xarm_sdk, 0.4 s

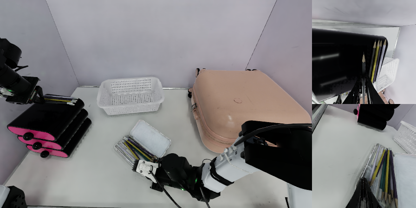R 171 52 26, 37 80 -48, 92 -24 31, 0. L 341 459 227, 37 0 -93, 93 -5 37, 5. Camera -88 6 601, 75 0 -66, 2 -100 2
right.set_servo_cartesian([170.9, 52.0, 25.9, 147.1, -55.6, 103.5])
right.set_gripper_position(0)
left.set_servo_cartesian([340.9, 459.1, 226.7, 158.4, -1.3, 87.3])
left.set_gripper_position(49)

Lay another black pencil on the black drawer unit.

left.set_servo_cartesian([349.9, 468.8, 226.0, 156.7, -3.7, 85.7])
left.set_gripper_position(0)
